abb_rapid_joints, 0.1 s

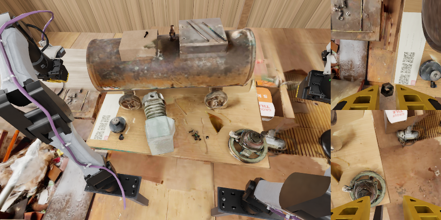R joints -24 77 96 -84 -5 -12, 254 -350 297, 43 -10 -90, -20 -98 1, 29. L joints 39 105 118 -91 6 29, 297 464 254, 24 5 -97, 16 -99 -1, 12. Camera -90 -20 694, 54 14 -83, 14 -99 -7
T_ROB_R: MoveAbsJ [-24.3,76.7,96.0,-83.7,-5.2,-11.9], vmax, fine, tool0;
T_ROB_R: g_MoveTo 29.1;
T_ROB_L: MoveAbsJ [38.5,105.1,118.5,-90.6,6.3,28.7], vmax, fine, tool0;
T_ROB_L: g_MoveTo 11.9;

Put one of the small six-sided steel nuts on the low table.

T_ROB_R: g_MoveTo 29.0;
T_ROB_L: MoveAbsJ [40.8,114.5,125.2,-89.1,6.4,29.4], vmax, fine, tool0;
T_ROB_L: g_MoveTo 7.8;
